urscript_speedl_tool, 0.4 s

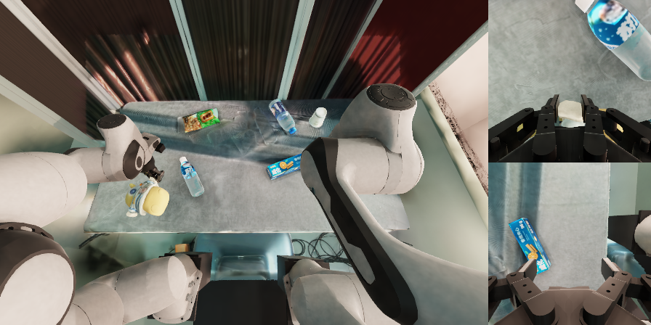R 231 566 211, 3 100 -1, -2 -1 -100, 85. L -380 739 258, -7 99 -14, 92 2 -38, 29. Camera 864, -2 92 40, 100 2 0

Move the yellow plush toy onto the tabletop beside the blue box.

speedl(in_tool([0.000, 0.000, 0.000, 0.00, 0.00, 0.00]), a=5) # right
rq_move(0) # right
speedl(in_tool([-0.001, 0.005, -0.006, 0.00, 0.00, 0.01]), a=5) # left
rq_move(255) # left
